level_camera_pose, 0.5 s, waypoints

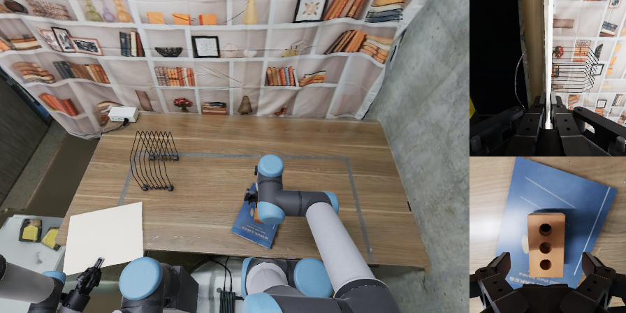R 101 925 392, -1 100 -1, 99 0 -12, 85. L -523 1017 195, 33 0 94, 0 -100 0, 4. Camera 1023, -1 83 56, 100 1 0
R525731348499600499599500488085 L369754299533500594500400500004

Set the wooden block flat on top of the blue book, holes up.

R525716348499600500599501487085 L369754299533500594500400500000
